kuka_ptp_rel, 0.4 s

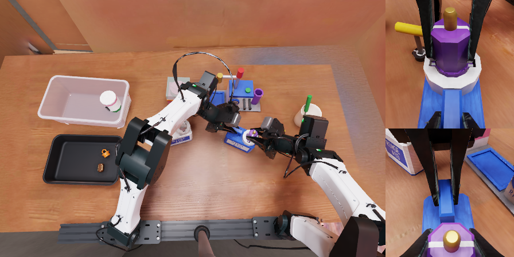R joints -9 76 33 -11 -55 -49, 295 -162 124, 46 75 -47, 85 -52 1, 27. L joints -31 131 101 -50 59 82, 322 -109 107, -37 -78 -51, -89 45 -5, 14. Camera 68 36 801, 35 0 -94, -3 -100 -1

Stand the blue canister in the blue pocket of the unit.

R: PTP_REL {A1 14.26, A2 -14.91, A3 -11.34, A4 13.26, A5 30.77, A6 29.82}
R: GRIP(0.0)
L: PTP_REL {A1 0.13, A2 0.11, A3 0.23, A4 -0.20, A5 0.15, A6 0.11}
L: GRIP(0.4)
